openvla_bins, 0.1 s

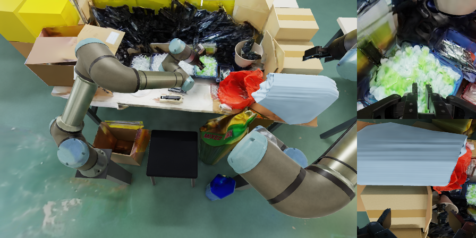R 558 -246 728, 0 -4 100, -100 -4 0, 88. L 157 -345 1147, 56 7 82, 47 79 -39, 15. Camera 972, -1 -44 -90

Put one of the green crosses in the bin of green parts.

128 128 128 128 128 128 255 127 129 128 127 128 128 1
